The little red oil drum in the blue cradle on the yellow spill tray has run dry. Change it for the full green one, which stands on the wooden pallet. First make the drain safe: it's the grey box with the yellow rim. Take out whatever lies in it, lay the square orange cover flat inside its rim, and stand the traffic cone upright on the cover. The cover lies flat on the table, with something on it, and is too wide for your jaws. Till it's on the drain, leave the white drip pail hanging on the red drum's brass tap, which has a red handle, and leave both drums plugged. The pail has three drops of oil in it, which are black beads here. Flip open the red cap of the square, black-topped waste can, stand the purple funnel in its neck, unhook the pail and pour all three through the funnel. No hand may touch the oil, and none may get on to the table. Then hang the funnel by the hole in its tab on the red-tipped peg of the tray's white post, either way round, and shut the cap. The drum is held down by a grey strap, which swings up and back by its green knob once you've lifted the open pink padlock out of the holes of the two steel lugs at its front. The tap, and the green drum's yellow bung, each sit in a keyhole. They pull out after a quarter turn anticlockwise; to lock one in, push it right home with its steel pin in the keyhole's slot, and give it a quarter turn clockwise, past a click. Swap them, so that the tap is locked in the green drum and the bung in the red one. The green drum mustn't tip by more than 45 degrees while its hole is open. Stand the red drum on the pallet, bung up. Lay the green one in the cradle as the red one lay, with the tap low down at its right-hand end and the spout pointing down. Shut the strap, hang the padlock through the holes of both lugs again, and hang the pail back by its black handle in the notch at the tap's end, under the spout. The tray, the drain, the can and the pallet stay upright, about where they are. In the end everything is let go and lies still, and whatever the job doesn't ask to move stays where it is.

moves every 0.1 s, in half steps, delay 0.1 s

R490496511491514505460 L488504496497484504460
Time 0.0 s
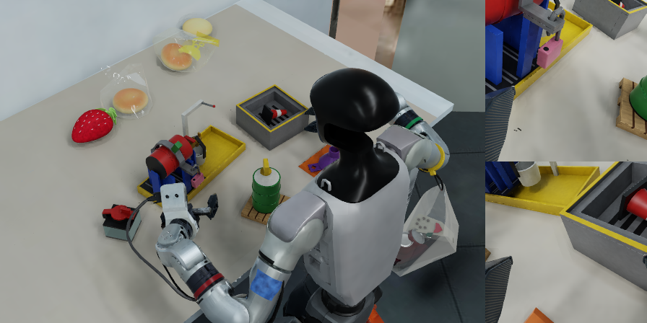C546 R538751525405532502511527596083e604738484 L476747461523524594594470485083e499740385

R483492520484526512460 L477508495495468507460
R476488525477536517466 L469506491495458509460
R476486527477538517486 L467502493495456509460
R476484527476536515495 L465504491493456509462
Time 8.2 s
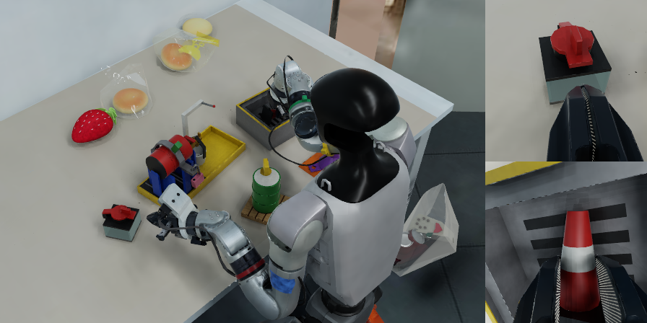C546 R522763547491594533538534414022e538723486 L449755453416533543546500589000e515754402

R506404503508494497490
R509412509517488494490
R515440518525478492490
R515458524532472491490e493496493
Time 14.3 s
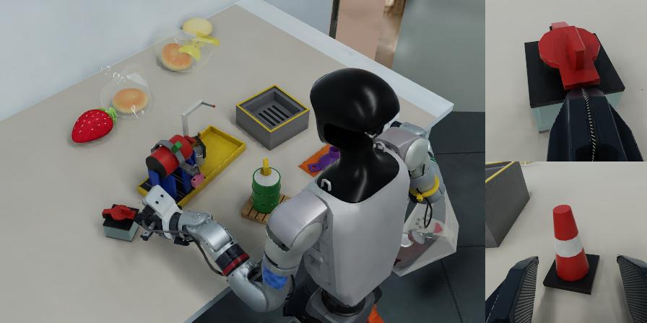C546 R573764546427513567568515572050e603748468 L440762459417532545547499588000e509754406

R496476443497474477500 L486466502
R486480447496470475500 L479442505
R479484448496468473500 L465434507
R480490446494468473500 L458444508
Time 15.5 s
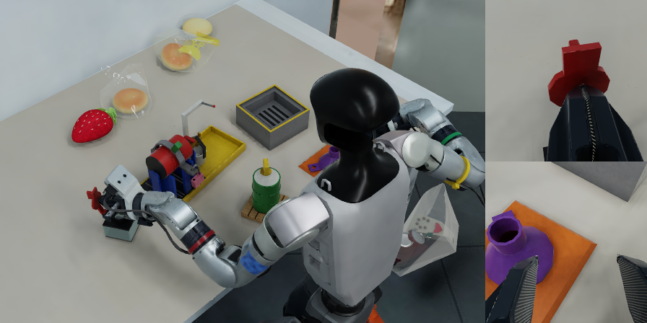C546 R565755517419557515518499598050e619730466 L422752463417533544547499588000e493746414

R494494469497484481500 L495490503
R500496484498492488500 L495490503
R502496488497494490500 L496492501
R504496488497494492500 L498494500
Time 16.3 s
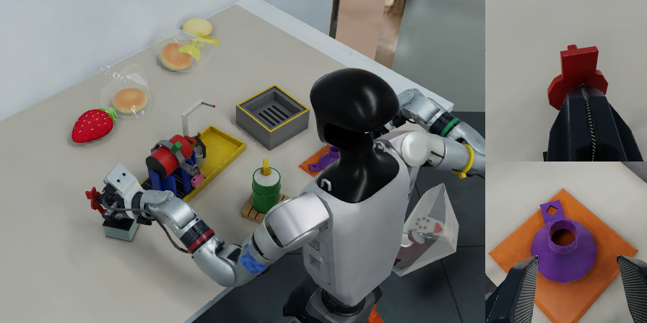C546 R562754509426567501502500600050e621724470 L422751463416532544547500588000e493746414

R505498495499498494500
R506500501
R507500505
R507500507
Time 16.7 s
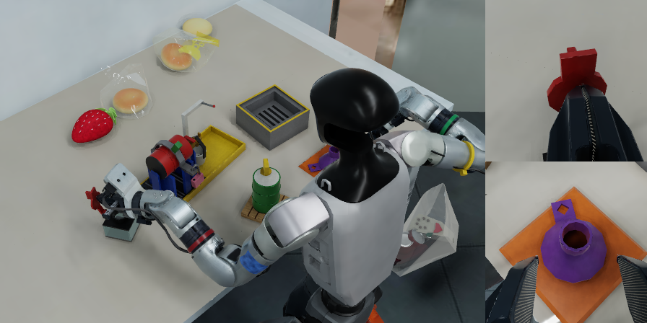C546 R561753507428570498498501600050e621723471 L422751463416532544547500588000e493746414

R507500507
R507500505
R507500505
R503500505
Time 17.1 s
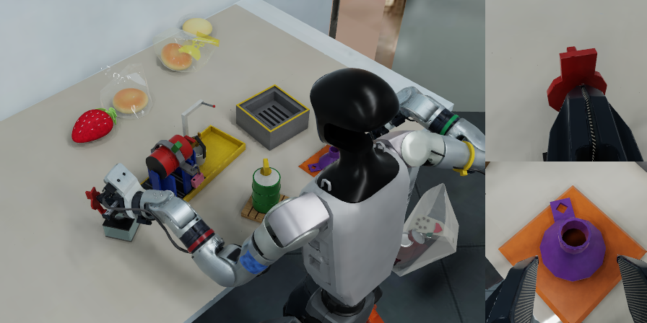C546 R562753507428570499499501600050e621723471 L422751463416532544547500588000e493746414

R501500504
hold
hold
hold
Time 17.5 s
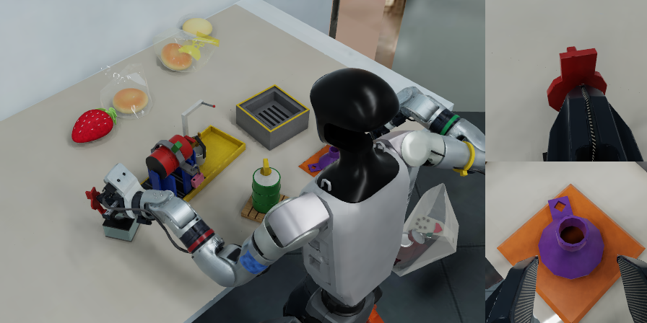C546 R562753508428570499500501600050e621723471 L422751463416532544547500588000e493746414

hold
R494508501499486508500
R486516500497474520500
R480526497496464526500
R479530495496462526500
R485524494498474516500
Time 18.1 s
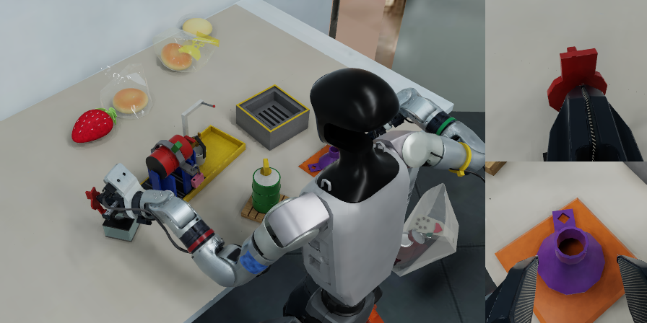C546 R560755509421561488486501599050e619726473 L422751463416532544547500588000e493746414

R487520490497486508500
R488516488498494502500e501494506
R483512491e501492508
R483510493499496504500
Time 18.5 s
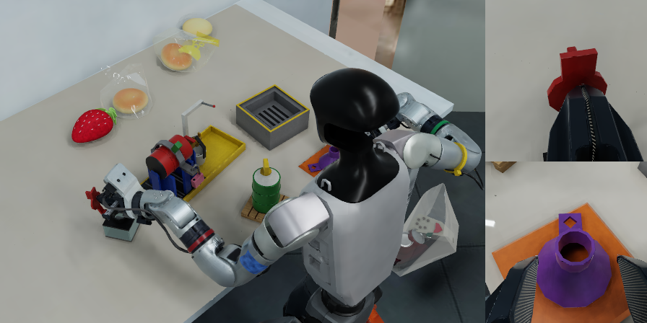C546 R557759508420558481478501598050e617729475 L422751463416532544547500588000e493746414

R481508493
R481508493
R485508492
R489504492
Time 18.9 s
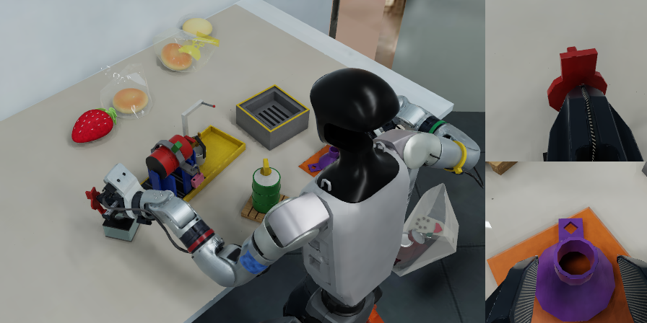C546 R555761507420556481477501597050e617729476 L422751463416532544547500588000e493746414

R493502495
R494500497
R494498497
R496498497
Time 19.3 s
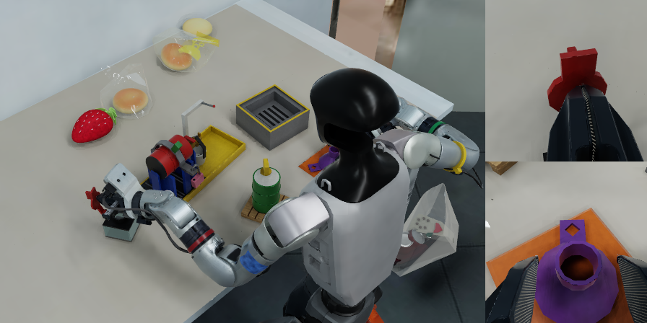C546 R554761507420556480477501597050e617729476 L422751463416532544547500588000e493746414

R496498497
R496498497
R496498497
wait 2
R500500500500498500468
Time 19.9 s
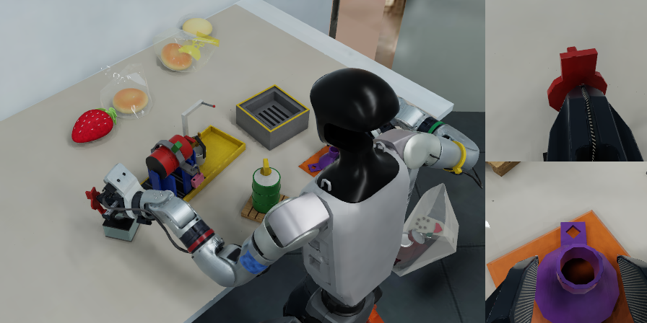C546 R554761507420556480477501597050e617729476 L422751463416532544547500588000e493746414

R500500500500498500468
R500500500500500500480
R502500500500500500493
R502500500500500500493
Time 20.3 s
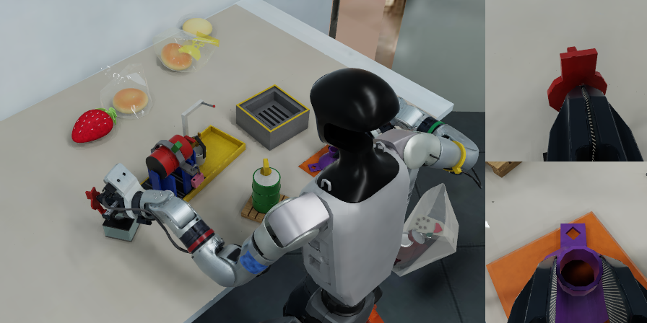C546 R554761507419556480476501597026e616729476 L422751463416532544547500588000e493746414

R502500500500500500493
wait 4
R500462500 L530480490499504504540
R498424500 L559458480499508508540
R480408497486498502490 L568454492501520518540
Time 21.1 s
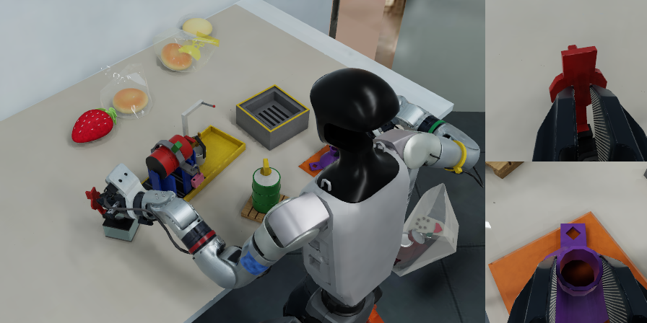C546 R555756507420556480477501597026e616727478 L425748461416531545548502588030e495747411

R464416497473498504490 L561462511502530525540
R456442496459500504490 L551472522500536530539
R454464493453500503490 L549472527499538532524
R455480491449500503490 L545472525501538533508
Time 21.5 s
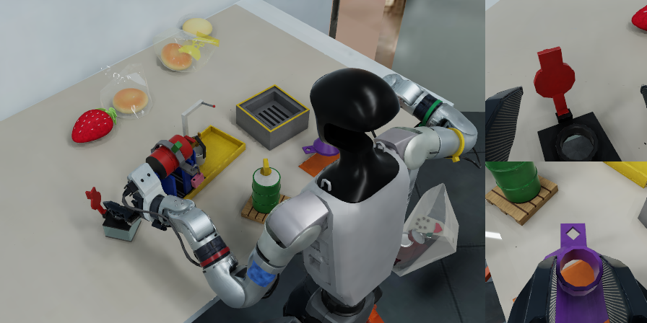C546 R548744507419550471475514596026e615722484 L434744462421521558561508579077e498749404

R455486491449500501490 L545476525501536533500
R457486492449500501490 L545476523501536533500
R457488492450498499490 L545476521499536532500
R456488494450498499490e456500536 L546478519499536532500
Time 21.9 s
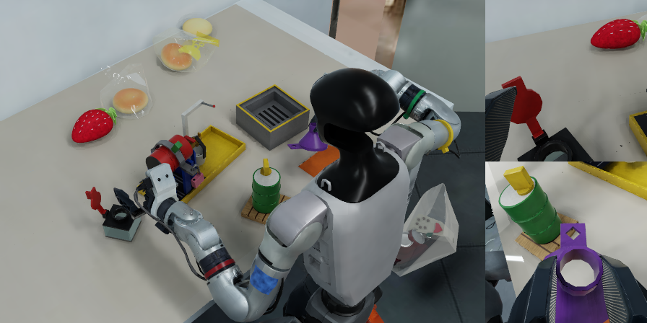C546 R539740506417537458473539588026e608722492 L442739466434507575575521563081e500747396

R455488491448498498490 L544482517499534532500
R454484493450498499490 L544484517499534532500
R454484495450500499490 L542484514499534532500
R454484495452500499490 L542486514497534532500
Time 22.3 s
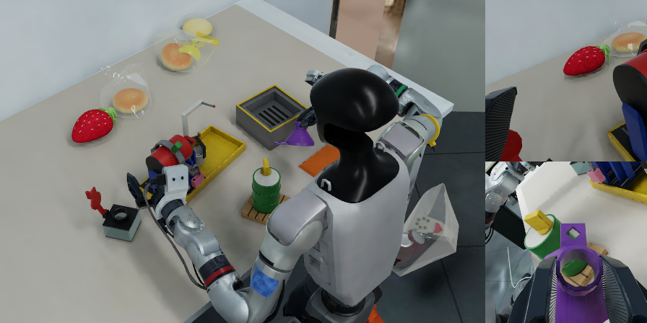C546 R531736505418522447471562572026e599724498 L450735470452495588581536546081e500746392

R454482495451498501490 L542488514498534530500
R452480497453498501490 L543488512498534530500
R452476497453498501490 L543488512498534530500
R452476495453498501490 L543486512499534532500
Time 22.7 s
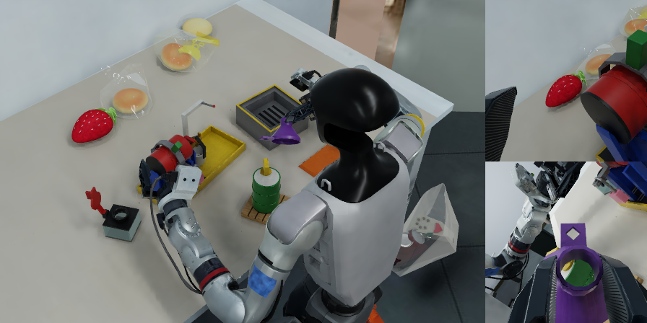C546 R521733504418503443469582548026e588727501 L459732473477488597581553526081e497744391

R452476495455496502490 L543488512498534530500
R452474497455496503490 L543488512498534530500
R450474497455496503490 L541488512498534530500
R450472497455498503490 L541490512498534530500
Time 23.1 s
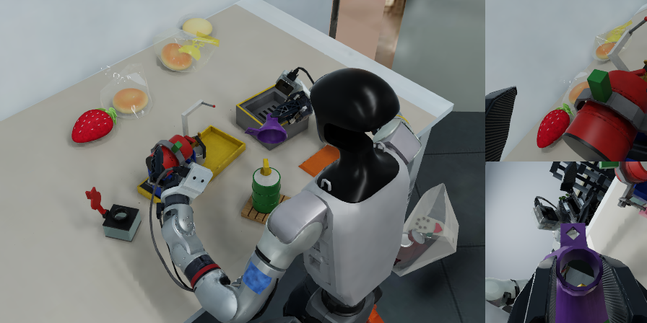C546 R513729504419485444467591523026e579729502 L467728476501486599572568509081e493742393

R448470496455496503490 L541490512498532528500
R450468497455496503490 L539492510498532528500
R450468499457498504490 L539490510498532528500
R450468497455496503490 L539492510498534530500
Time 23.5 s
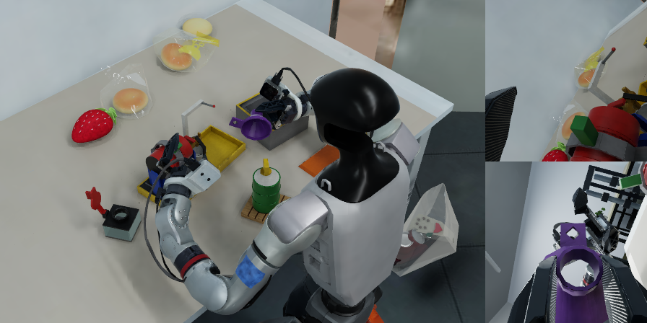C546 R504726504419469450466594497026e569730501 L475725479525489596559581494081e489739398

R450464499457496506490 L539492512498534528500
R468472499473498504490 L539492512498534528500
R484484498490498503490 L537490509498532526500
R495486495 L533488509498530524500
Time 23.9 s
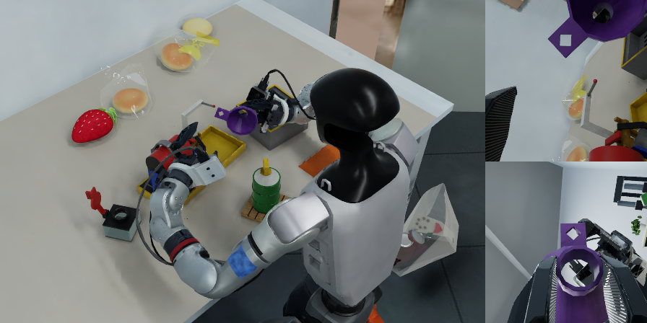C546 R498724504419459457465591479026e563730500 L483723482545496589541590483081e485736404

R495488491 L527490508499526520500
R494488489504496503490 L519492505498520516500
R494488489504496503490 L510496501499510508500
R495486491 L506496501499508504500
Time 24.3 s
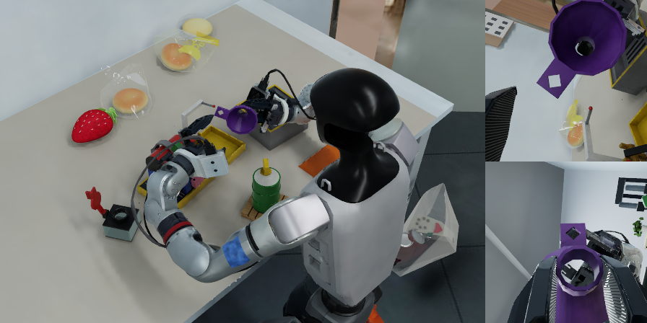C546 R498723504420458458464591478026e563730500 L488722483559505581525594477081e481733410

R499492496 L506492503501508504500
R498494498 L507488505501510506500
L509490505501510506500
L509490505501512506500
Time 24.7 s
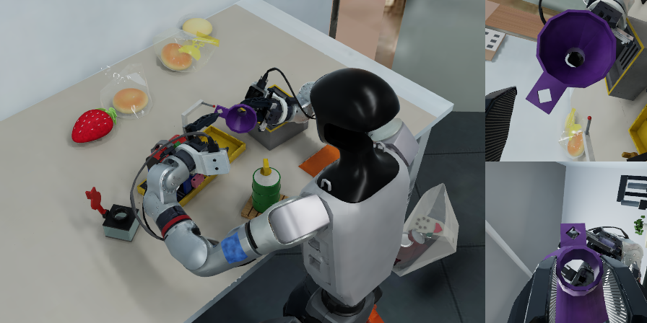C546 R498722503421457457463590479026e563730500 L491721484564510576516595474081e480731413

L507492505501510504500
L502494502
L496494501
L494492501
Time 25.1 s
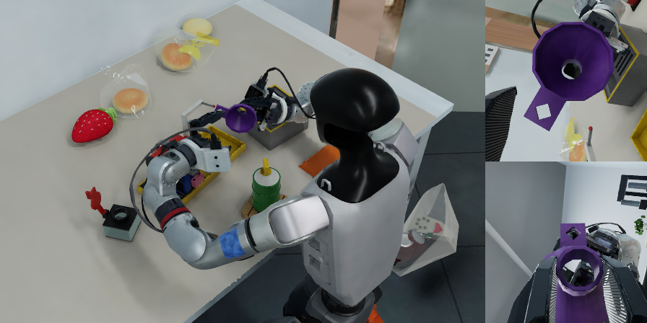C546 R498722503421457456463590479026e563730500 L493721484567512573511596473081e479730415

L494492501
L496492501
L496494501
L496494501
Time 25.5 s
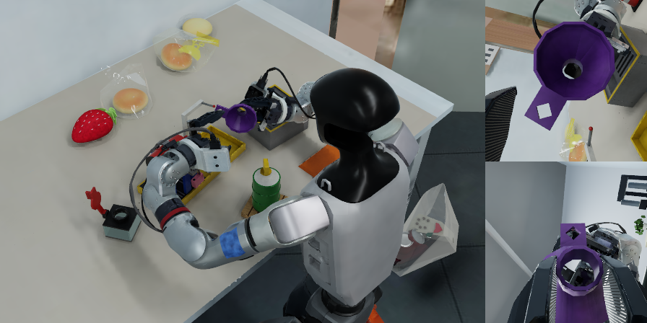C546 R498722503421457457463590479026e563730500 L492721484568512573512596473081e479730415

L496494499
L498496500
hold
hold
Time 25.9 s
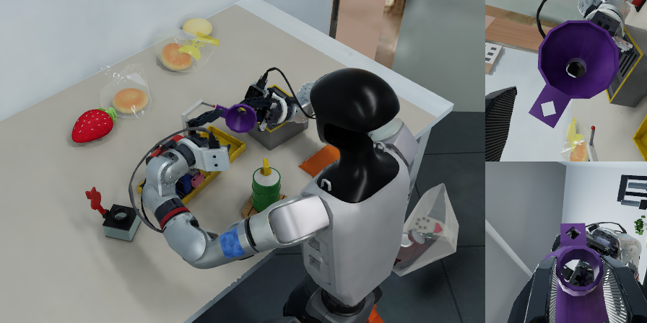C546 R498722503421457457463590479026e563730500 L492720484567510573514596474081e480730416

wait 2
L515504518502500502500
L526506532501498504500
L524508530
L521506525
L521504523
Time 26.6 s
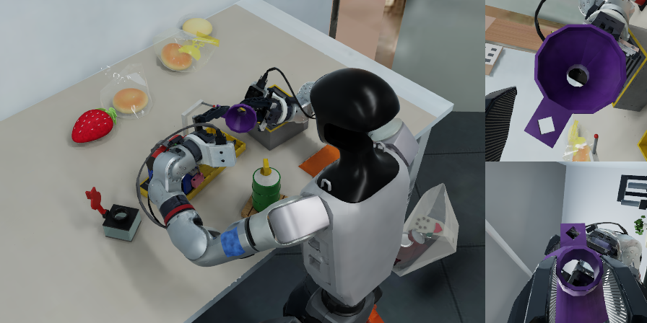C546 R498722503421457457463590479026e563730500 L495720489567510574513596475081e481731418

L523504524
L514506516
L512506514
L512506512
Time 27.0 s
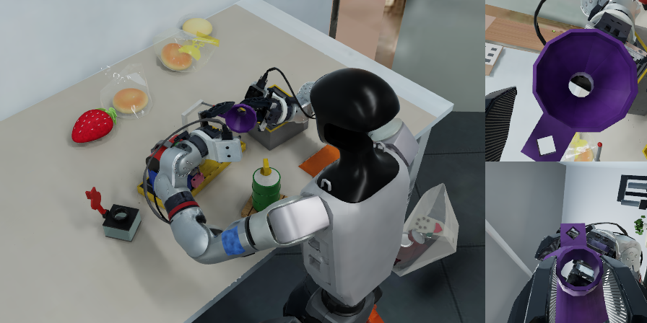C546 R498722503421457457463590479026e563730500 L498720492566510574513596476081e481732420

L514508514
L516506514
L518506515
L514506512
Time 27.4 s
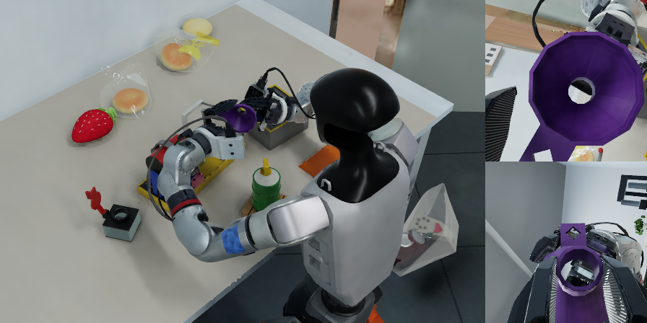C546 R498722503421457457463590479026e563730500 L499721494566510574513596476081e482732421

L511506508
L508504503
L506504501
L506504501
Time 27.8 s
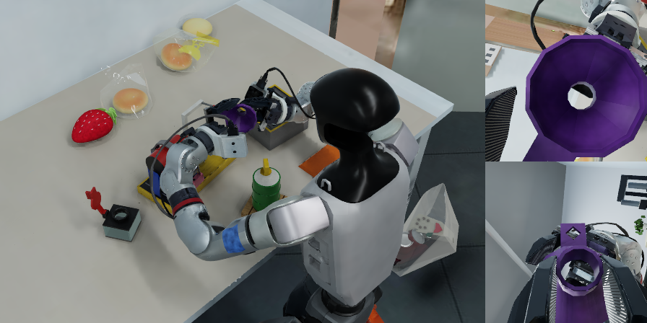C546 R498722503421457457463590479026e563730500 L500721495566510574513596475081e482733422

L504504501
L504504501
hold
hold
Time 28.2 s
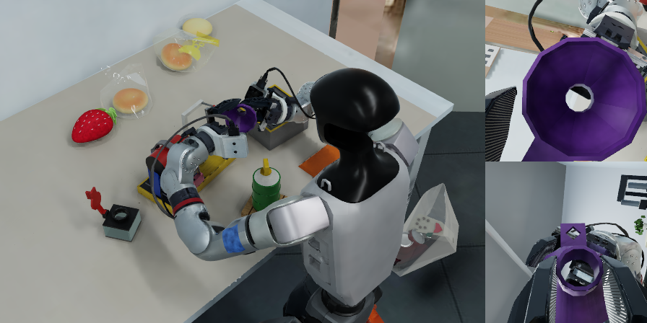C546 R498722503421457457463590479026e563730500 L501721495566511574512596475081e482733422

L500502500500500500478
L500500500500500500478
L500500500500500500488
L500500500500500500493
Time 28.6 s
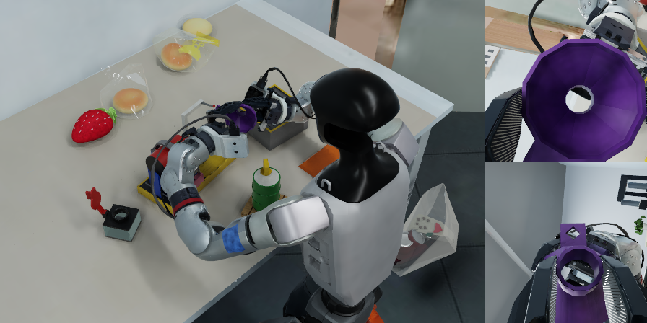C546 R498722503421457457463590479026e563730500 L501721495566511574512596475068e482733422

L500500500500500500493
L500500500500500500493
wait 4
R500500500500500500536
R500500500500500500536
R500500500500500500525
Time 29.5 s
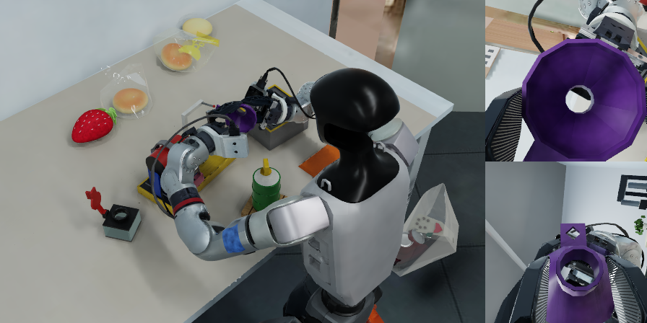C546 R498722503421457457463590479045e563730500 L501721495566511574512596475068e482733422

R500500500500500500506
hold
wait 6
R525514512504500499500
R549528523508502497500
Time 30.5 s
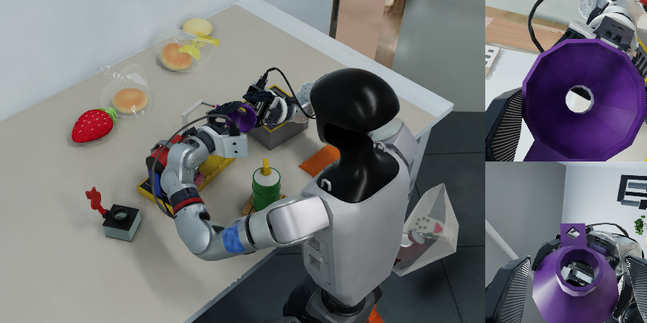C546 R498721504421457457463590478060e563730500 L501721495566511574512596475068e482733422

R553538526511502492500
R548538517520508487500 L484504486493490491490
R541538510531512482500 L470510469484478484490
R541526508539516485500 L459504460481470475490
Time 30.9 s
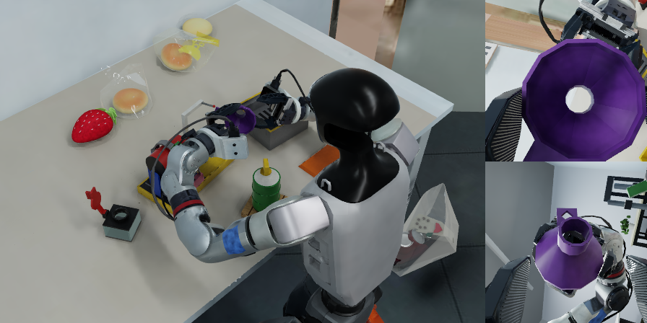C546 R507728507417466456468594487060e570730502 L500723494564512576515595472068e482733419

R539518510542516486500 L457496459483468475490
R539520510541516486500 L457494461484468473490
R539520510541516486500e568498490 L455496459483468475490
R539518512542518486500e568494488 L454496459483466475490
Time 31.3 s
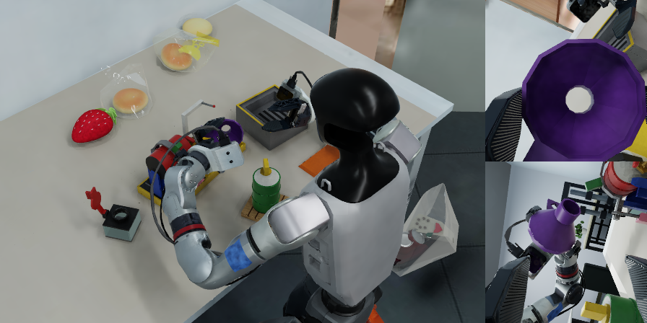C546 R515735508410488458481597514060e583732500 L492726485549516586537586464068e483734404

R539518512542518486500 L454498459483466475490
R537522508542514486500 L454500459482466473490
R538518514544514486500 L454500459481466475490
R540522516547510485500 L452500459481466475490
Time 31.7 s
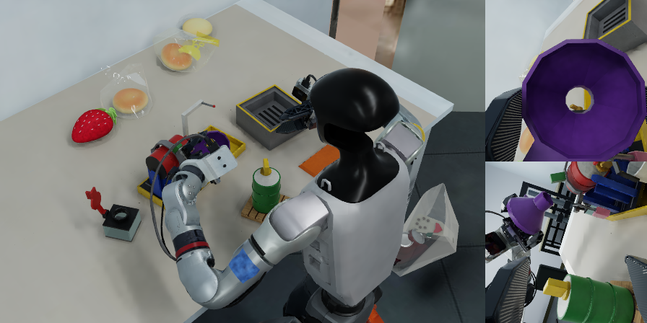C546 R522740509407507464492592538060e594731497 L484728478534521592556574463068e485732393

R542526518547508485500 L451500460483466477490
R544526517547502485500 L451504460481466475490
R544526517547498485500 L451508460481466475490
R544526517547492485500 L451510462481466477490
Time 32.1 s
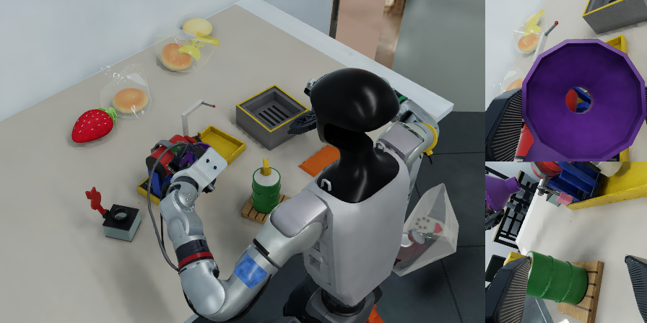C546 R528744510408522469500582557060e600729495 L478729472521528594571561466068e487729386

R544528517545490482500 L451510464479466477490
R544528517545486482500 L450512466479466477490
R544530515543482482500 L450516466479464477490
R544532515541480482500 L448520466479464477490
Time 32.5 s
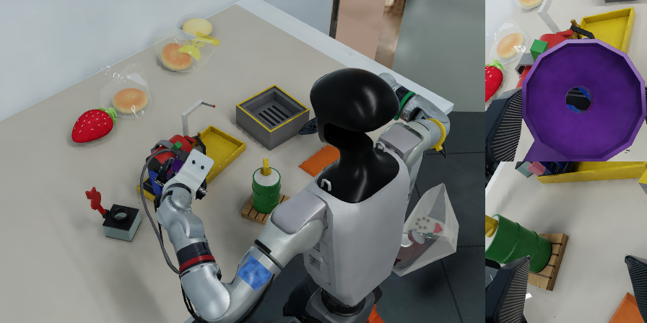C546 R535749511413538469502565576060e604724494 L471732466508537592585546474068e488725382

R544532515541480482500 L450520466477464476490
R546532515541480482500 L448522468477464476490
R546530515541478482500 L448524468477464476490
R544528517543478480500 L446524468477464476490
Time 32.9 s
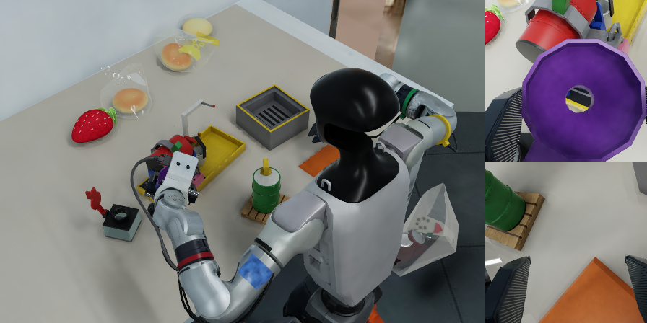C546 R543755512423555468495545589060e607720493 L463736461496550586595528488068e487721382

R544528517543478480500 L446524468477464476490
R546530515541478480500 L448526466476462474490
R544526517543478482500 L451532464474462474490
R530514517530486488500 L453532465475466476490
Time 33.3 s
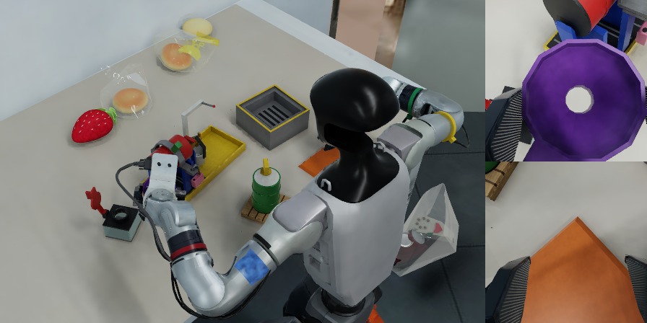C546 R549760512433568470487529595060e609717492 L456739458489560579599515502068e485718384

R514502516519494495500 L458530468479470479490
R506498515510500497500 L464526470483474481490
R506498513508502497500 L475518478488482488490
R508496513506502499500 L477514478489484492490
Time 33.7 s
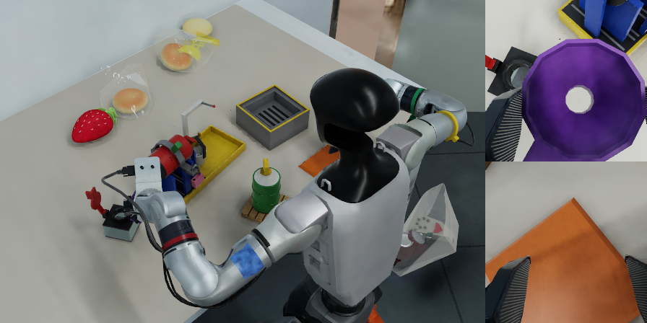C546 R551761513436572473483521596060e610716491 L451743454486570570599504516068e482716387

R508498513507502497500 L479510481491486495490
R506498511 L477508480491486493490
R503500507 L477508480491486493490
R501500504 L477510480489484492490
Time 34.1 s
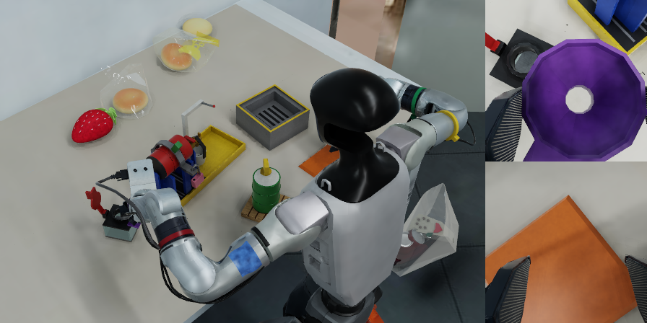C546 R552761514436573475484519597060e611716491 L449745453485574566598500521068e481715389

L478510483489484492490
L482506485492488497490
L486506486494492499490
L492502489
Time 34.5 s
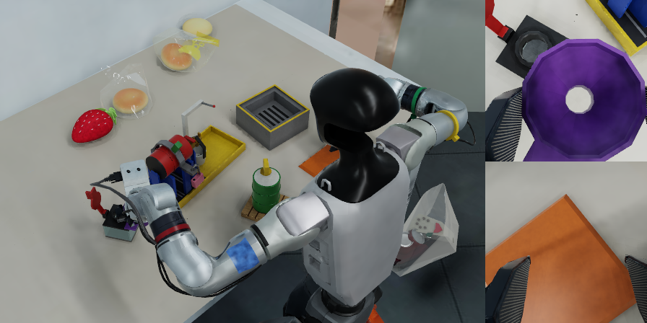C546 R552761514436573475484519597060e611715491 L447746452485577562596498527068e480714391

L491500491
L489498492
L491498493
L491496493
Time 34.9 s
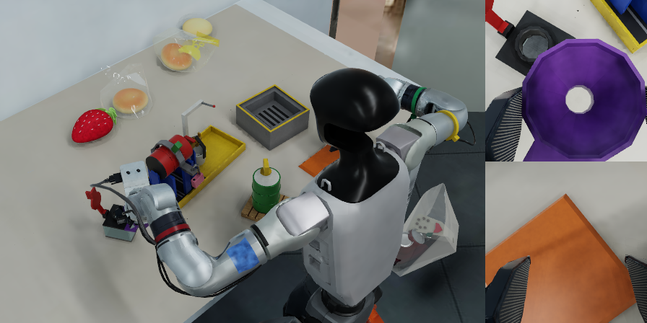C546 R552761514436573476484519597060e611715491 L446746451484578561596497528068e480714391

L495496495
L496496497
hold
hold
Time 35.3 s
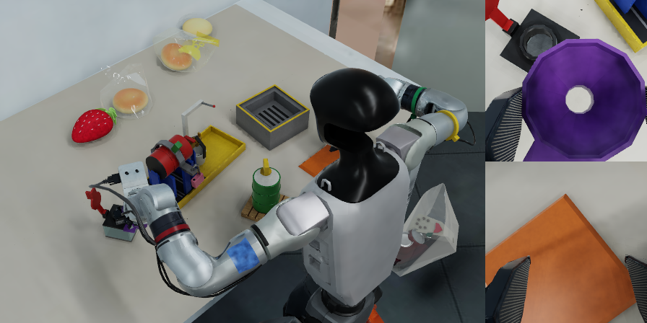C546 R552761514436573476484519597060e611715491 L446746451484578561596498528068e480714390

hold
L480502515509502505490
L463504529515502508490
L457508534517502511490
L472508522509502507490
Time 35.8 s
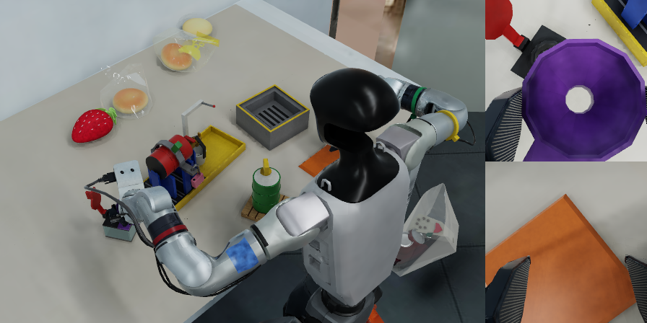C546 R552761514436573476484519597060e611715491 L442746453481573565596499528068e480715391

L477510517507502505490
L479506517507502505490
L481506519509502505490
L484506516507502505490
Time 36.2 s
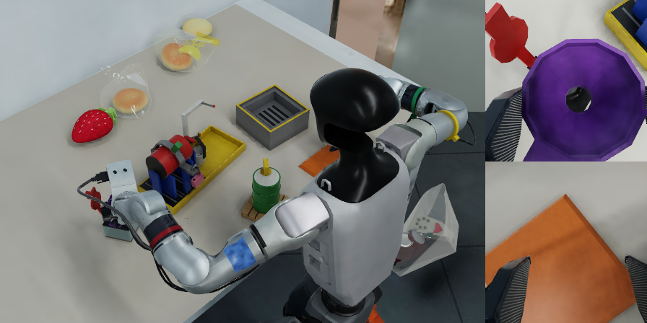C546 R552761514436573476484519597060e611715491 L437747456479569569596501528068e479718394

L488504514505502505490
L488502514505502505490
L490504515505504505490
L490504515506504503490
